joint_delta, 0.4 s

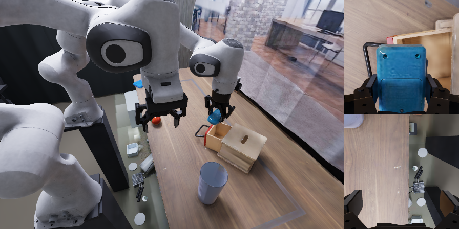R joints 0 -40 0 -154 1 113 46, 325 -251 301, -3 1 -100, -100 3 3, 85. L joints -31 38 -2 -83 4 122 -109, 612 -131 164, 3 3 -100, 49 -87 -1, 48. Camera 252 -593 658, 23 72 -66, 95 -30 0

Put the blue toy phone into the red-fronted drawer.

L492562499603477453451460
